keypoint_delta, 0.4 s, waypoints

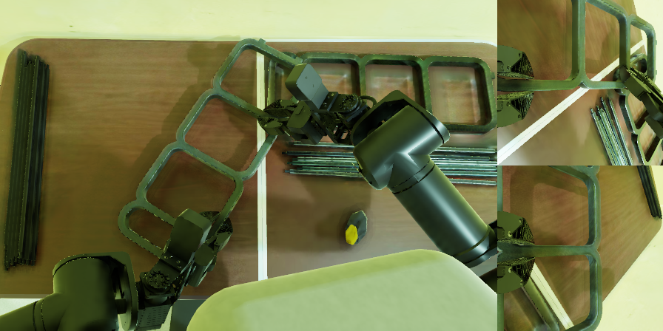R 34 794 352, -61 70 36, 51 0 86, 16. L -55 794 126, 36 71 60, 86 -1 -51, 16. Camera 846, 0 96 29, 100 0 0

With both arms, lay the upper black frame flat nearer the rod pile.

R478502505506500505488500478 L493503494479499513505499495
